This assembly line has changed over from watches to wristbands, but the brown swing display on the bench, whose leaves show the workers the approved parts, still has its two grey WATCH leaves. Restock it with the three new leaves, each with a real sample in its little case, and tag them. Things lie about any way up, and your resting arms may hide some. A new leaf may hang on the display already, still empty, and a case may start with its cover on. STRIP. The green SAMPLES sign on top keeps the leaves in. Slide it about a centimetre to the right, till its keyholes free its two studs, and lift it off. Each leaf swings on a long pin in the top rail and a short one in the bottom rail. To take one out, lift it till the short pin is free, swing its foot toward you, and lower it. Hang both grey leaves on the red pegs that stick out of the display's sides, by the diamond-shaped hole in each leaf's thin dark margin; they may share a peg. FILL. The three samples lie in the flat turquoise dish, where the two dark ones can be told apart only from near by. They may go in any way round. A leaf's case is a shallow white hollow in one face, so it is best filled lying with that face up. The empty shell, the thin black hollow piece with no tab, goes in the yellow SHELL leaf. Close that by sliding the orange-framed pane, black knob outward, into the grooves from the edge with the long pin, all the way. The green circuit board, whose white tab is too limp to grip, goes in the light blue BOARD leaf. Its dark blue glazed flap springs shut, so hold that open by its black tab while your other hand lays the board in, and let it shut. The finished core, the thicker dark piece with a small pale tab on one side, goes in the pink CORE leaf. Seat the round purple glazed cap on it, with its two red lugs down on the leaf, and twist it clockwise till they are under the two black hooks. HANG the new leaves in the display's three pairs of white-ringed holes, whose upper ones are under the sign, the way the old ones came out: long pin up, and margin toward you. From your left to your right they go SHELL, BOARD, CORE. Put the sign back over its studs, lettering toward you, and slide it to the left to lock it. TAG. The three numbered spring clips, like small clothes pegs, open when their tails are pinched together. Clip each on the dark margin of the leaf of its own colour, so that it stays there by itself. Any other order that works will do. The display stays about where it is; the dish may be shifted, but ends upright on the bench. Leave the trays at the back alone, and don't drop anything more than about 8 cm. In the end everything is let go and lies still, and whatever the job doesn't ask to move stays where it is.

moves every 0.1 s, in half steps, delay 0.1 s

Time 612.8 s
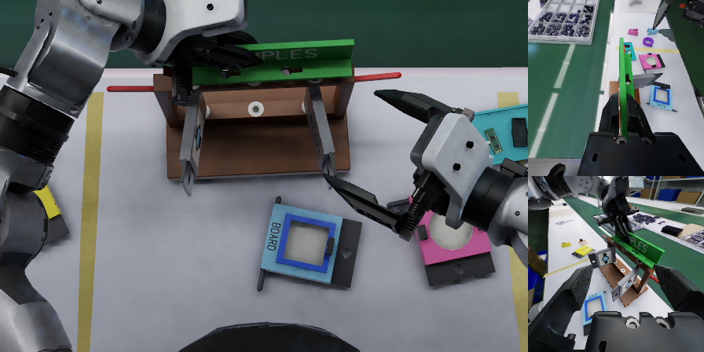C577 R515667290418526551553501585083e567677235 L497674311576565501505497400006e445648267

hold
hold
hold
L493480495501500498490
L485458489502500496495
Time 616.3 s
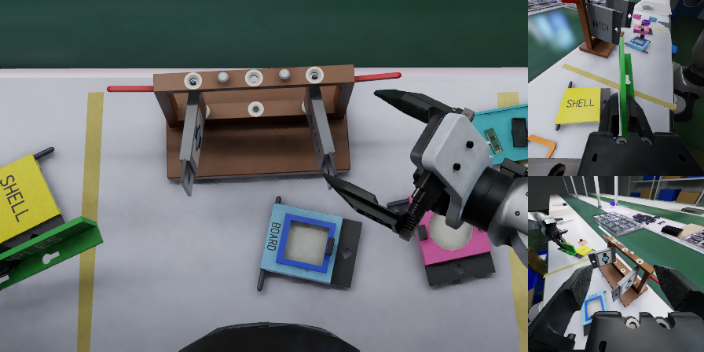C577 R515667290418526551553501585083e567677235 L434699265580551531541493409006e417650223

L463538450493486523496
L469536455492488518496e500494480
L472534458491490516496
L477526467492492514496
L483524480494496510496
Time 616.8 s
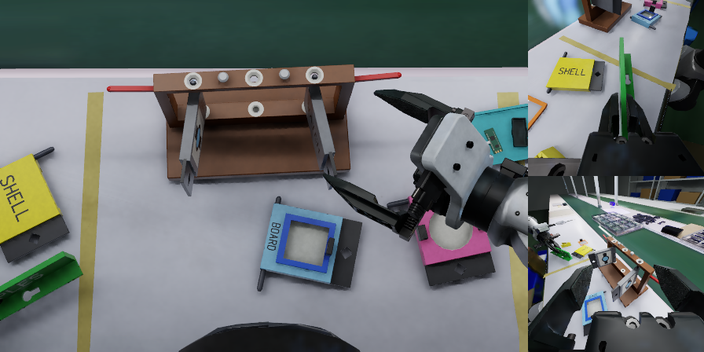C577 R515667290418526551553501585083e567677235 L428705258570561538549497413006e417649219

L489526480492498508496
L491528481491498505496
L490528476490498504496
L490526476490498504496
L489524476490500504496
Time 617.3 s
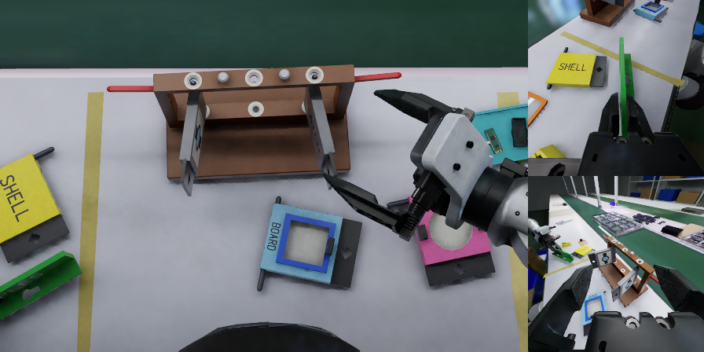C577 R515667290418526551553501585083e567677235 L428708259569561539550499413006e417651218

L490524476488500504496
L491524475488498504496
L491522475488498504496
L491518475490498504496
L492514477490498502496
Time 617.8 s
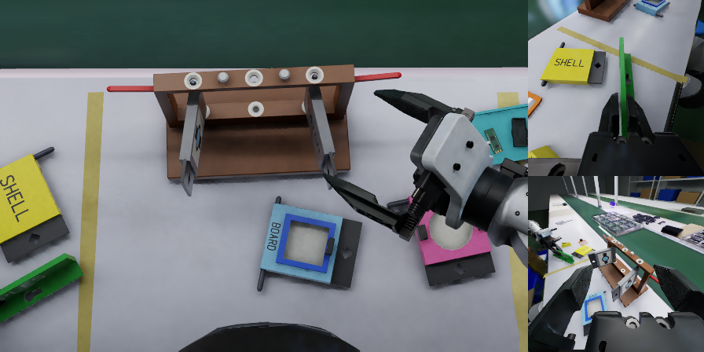C577 R515667290418526551553501585083e567677235 L428711258569562538550499413006e418653218

L492512477490500502496
L492510477490500502496
L491510479490498502496
L494510482490498502496
L496506490495498502496
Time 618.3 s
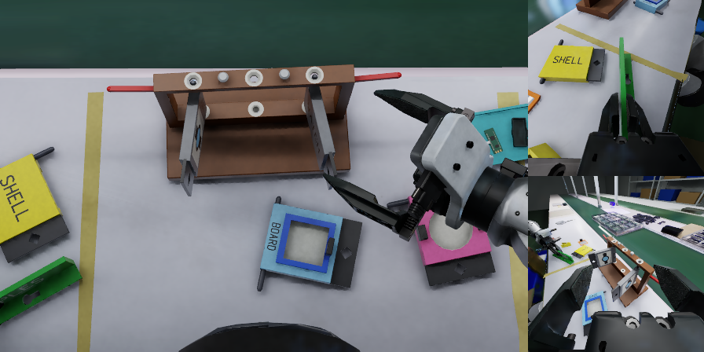C577 R515667290418526551553501585083e567677235 L427711257568563537549498413006e418654218

L498506490
L499504491
L500504494
L502504496
hold
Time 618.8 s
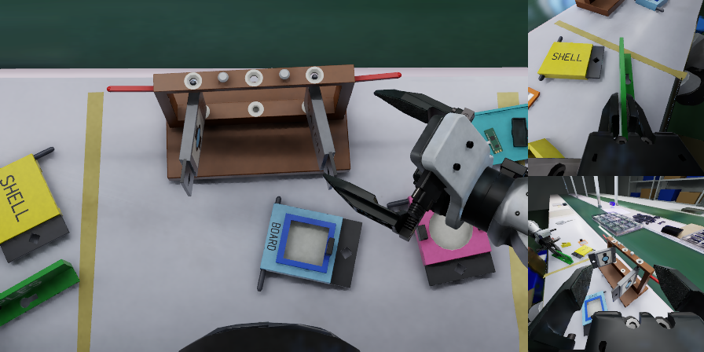C577 R515667290418526551553501585083e567677235 L427711257567564537550498413006e418653218

hold
L501502498498500499540
L501502498498500499540
L501496503503502499540
L500494506504502500540
L499494508504500500534
L500496506504500502519
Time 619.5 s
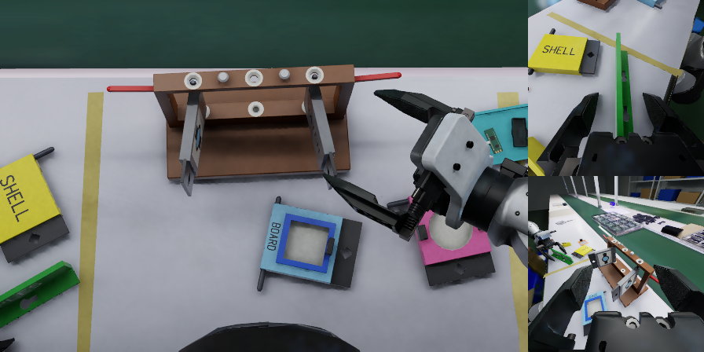C577 R515667290418526551553501585083e567677235 L427712255568564535550495413077e418653218

L500496506502500501505
hold
hold
hold
L482484490
L465468481
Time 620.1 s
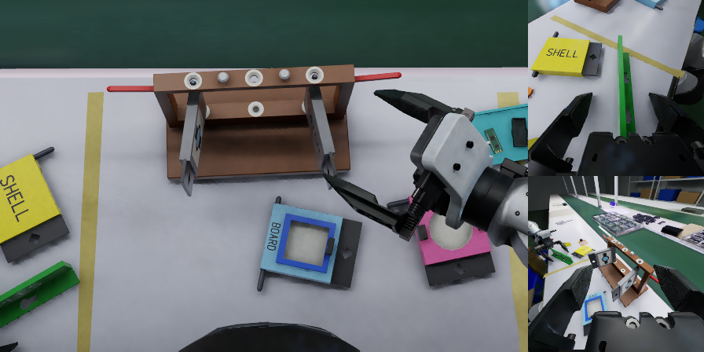C577 R515667290418526551553501585083e567677235 L427711255568564535549495413082e418653217

L452454480
L451450482506498500500
L483456510522506500500
L511464535534510501500
L539472551536516498500
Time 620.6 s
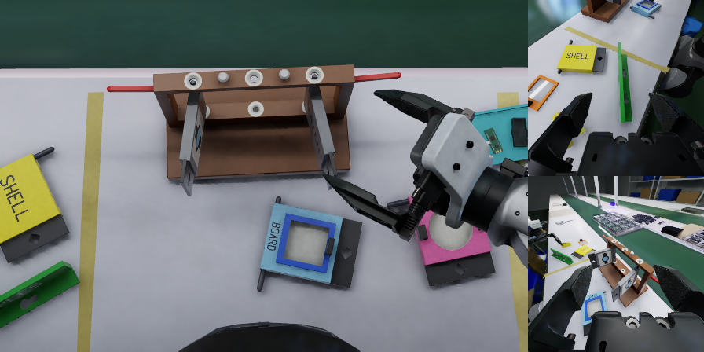C577 R515667290418526551553501585083e567677235 L421702254569561539547503412082e418651217

L550472558534518497500
L546478552526518500500
L547480548523516501500
L551482549523516501500
L555482551526516500500
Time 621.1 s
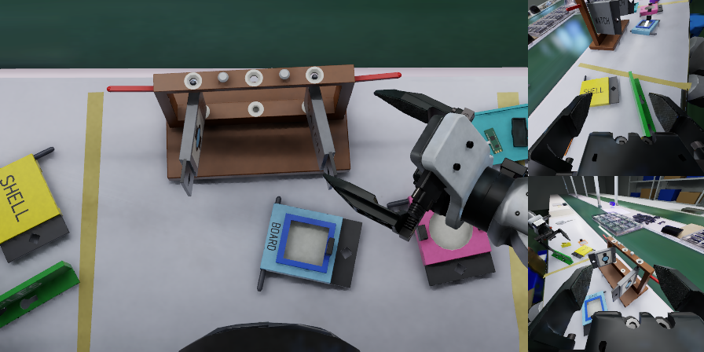C577 R515667290418526551553501585083e567677235 L431697267574551543537523410082e417651220

L559486551530512502500
L561488552533508503500
L548494535525508502500
L545494532529506503500
L546494535536502507500
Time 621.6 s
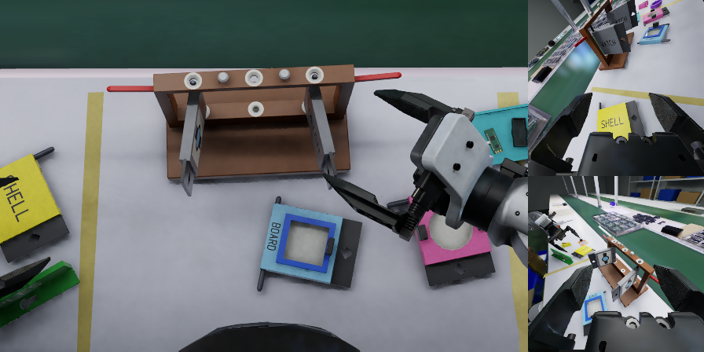C577 R515667290418526551553501585083e567677235 L441694277576543549531543415082e418653222

L552490537544504508500
L552488537546504509500e505536493
L547488533546504509500e508544492
L544488534547504511500
L541486530549506512500
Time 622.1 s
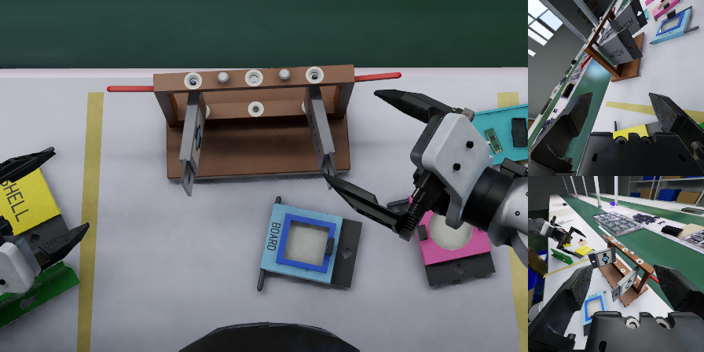C577 R515667290418526551553501585083e567677235 L451694284574530560526569433082e419660222

L540488528549508512500
L538490523548510514500
L537492520547512513500
L536494517547514513500
L537494515545516512500
